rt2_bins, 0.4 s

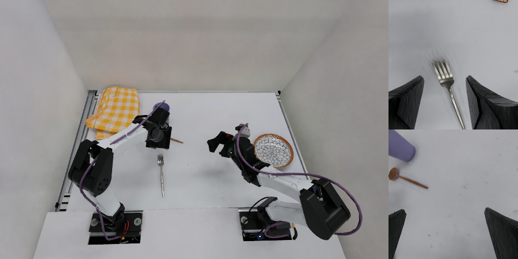R 304 -123 130, 88 34 -34, 11 -83 -54, 96. L 317 140 83, 40 -10 -91, -14 -99 4, 53. Camera -192 15 950, 57 -3 -82, -2 -100 2

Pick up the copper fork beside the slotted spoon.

0 128 128 128 128 128 128 1 101 124 120 129 149 149 117
